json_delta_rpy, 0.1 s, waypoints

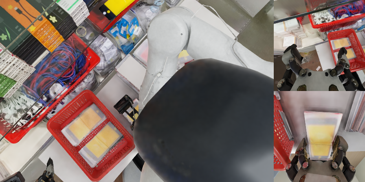R 219 -30 13, 24 -1 -97, -5 -100 0, 92. L 359 334 224, 79 -25 -56, -29 -96 1, 120. Camera 169 49 1100, 13 -14 -98, -74 -67 0

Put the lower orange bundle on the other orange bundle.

{"right": {"position": {"x": -0.6, "y": -0.5, "z": -2.1}, "rotation": {"roll": 0.1, "pitch": -0.4, "yaw": 0.4}, "grip": 0.32}}
